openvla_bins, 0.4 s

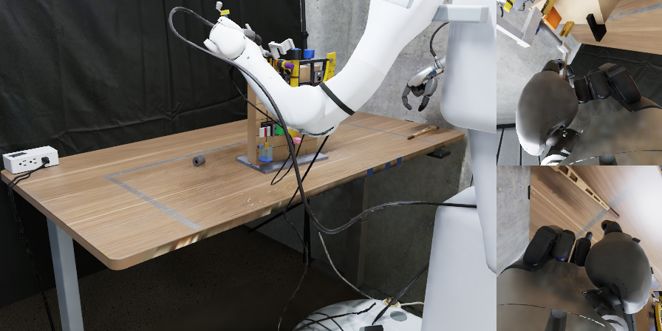R 608 -209 1833, 13 90 42, 65 23 -72, 29, tips -81 -144 223, -77 -180 224, -38 -138 130, -17 -140 127, 0 -149 119. L 27 -360 1476, 71 28 64, -61 -20 77, 5, tips -49 163 214, -51 177 216, -22 149 125, -2 151 121, 15 158 110. Camera 496, 0 -95 -32

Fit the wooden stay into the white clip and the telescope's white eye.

142 134 139 136 130 119 83 128 128 128 128 128 128 128 128 128 128 128 128 128 128 128 127 129 128 128 128 128 0 128 128 128 128 128 128 128 128 128 128 128 128 128 128 128
